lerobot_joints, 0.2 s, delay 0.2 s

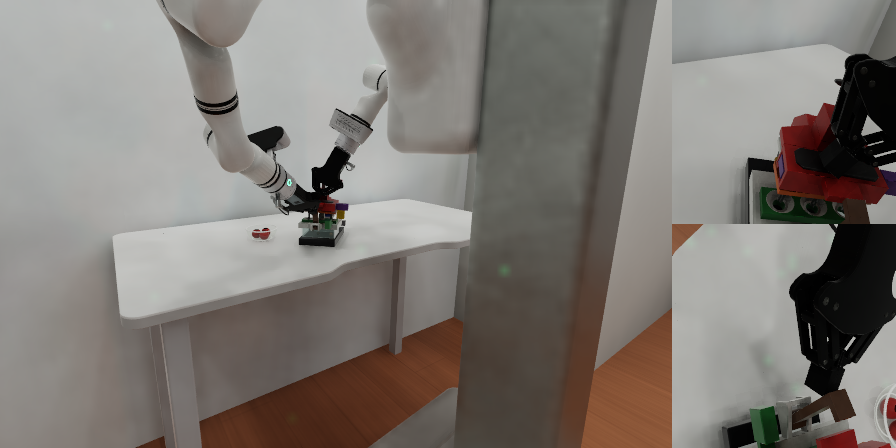R joints 71 102 -155 -90 43 50 -21, 313 88 124, 28 42 -86, 74 48 47, 0. L joints -6 -80 -33 -77 10 -31 122, 270 127 102, 41 -76 -50, -76 -59 28, 0. Camera -428 576 273, 78 -58 -24, -60 -80 0
{"right_j1.pos": 71.1, "right_j2.pos": 101.8, "right_j3.pos": -155.0, "right_j4.pos": -90.2, "right_j5.pos": 43.1, "right_j6.pos": 50.2, "right_j7.pos": -21.2, "right_grip.pos": 0, "left_j1.pos": -6.2, "left_j2.pos": -79.7, "left_j3.pos": -33.1, "left_j4.pos": -77.3, "left_j5.pos": 10.3, "left_j6.pos": -31.4, "left_j7.pos": 121.5, "left_grip.pos": 0}

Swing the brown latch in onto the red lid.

{"right_j1.pos": 71.1, "right_j2.pos": 101.8, "right_j3.pos": -155.0, "right_j4.pos": -90.2, "right_j5.pos": 43.1, "right_j6.pos": 50.2, "right_j7.pos": -21.2, "right_grip.pos": 0, "left_j1.pos": -7.6, "left_j2.pos": -79.5, "left_j3.pos": -32.9, "left_j4.pos": -78.6, "left_j5.pos": 10.1, "left_j6.pos": -29.5, "left_j7.pos": 120.4, "left_grip.pos": 0}
